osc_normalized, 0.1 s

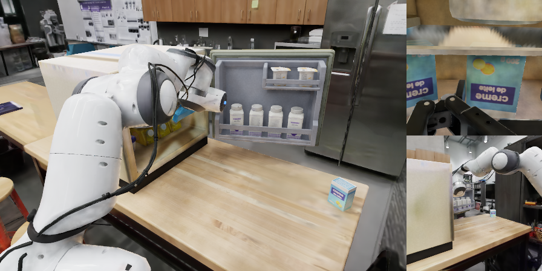R 719 385 323, 10 99 4, -99 10 0, 87. Camera -130 -322 622, 78 44 -44, 47 -88 -4

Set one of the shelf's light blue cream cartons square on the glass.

[0.000, 0.000, 0.000, 0.000, 0.000, 0.000, -0.98]
